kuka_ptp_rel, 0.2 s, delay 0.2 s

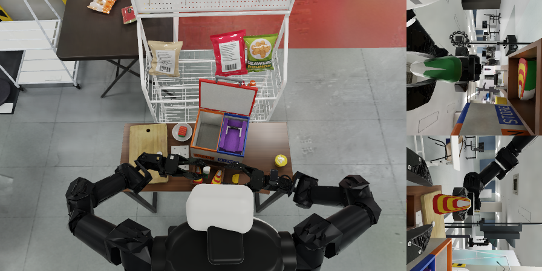R joints -59 -59 120 -97 -47 -52 12, 304 -36 181, 21 98 0, 98 -21 0, 66. L joints -54 56 -96 -90 -116 36 57, 317 37 206, -19 -98 -1, 98 -19 -2, 37. Camera 9 43 1347, 38 0 -93, -3 -100 -1

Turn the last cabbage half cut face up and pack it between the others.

R: GRIP(66.3)
L: PTP_REL {A1 -0.02, A2 0.02, A3 0.02, A4 -0.06, A5 0.00, A6 -0.15, A7 -0.04}
L: GRIP(32.4)
